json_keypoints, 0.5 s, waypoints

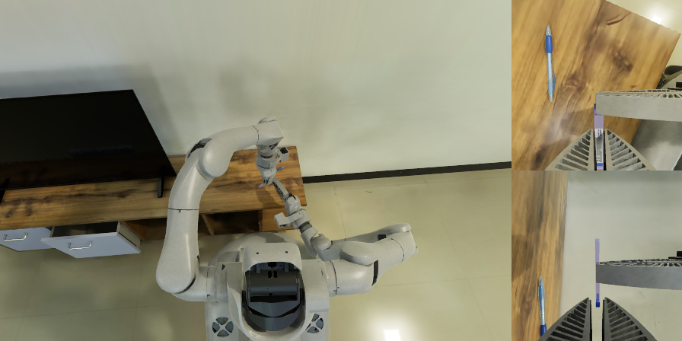R 499 -61 100, 90 44 1, -1 0 100, 13. L 491 -20 114, 1 0 -100, -90 -44 -1, 9. Camera -138 27 1264, 52 0 -86, -4 -100 -2
{"right": {"points": [391.1, -113.6, 99.2, 499.1, -61.0, 84.0, 498.8, -61.1, 116.6]}, "left": {"points": [490.1, -20.0, 234.0, 478.0, -26.2, 113.9, 504.1, -13.6, 114.1]}}

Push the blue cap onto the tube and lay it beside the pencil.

{"right": {"points": [390.5, -152.0, 106.2, 500.7, -103.8, 91.6, 500.1, -104.1, 125.3]}, "left": {"points": [487.3, -10.2, 231.9, 477.3, -15.1, 111.9, 498.8, -4.7, 112.0]}}
